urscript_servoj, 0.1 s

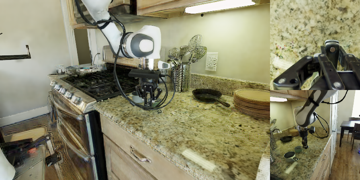R joints 1 27 7 -113 -5 136 -24, 593 77 43, -7 -2 -100, -56 83 2, 26. Camera 216 -484 341, 46 83 -32, 87 -49 -4
servoj([0.0200, 0.4691, 0.1162, -1.9672, -0.0868, 2.3774, -0.4133])
rq_move(179)

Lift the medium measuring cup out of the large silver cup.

servoj([0.0266, 0.4587, 0.1074, -1.9978, -0.1030, 2.4297, -0.4002])
rq_move(254)
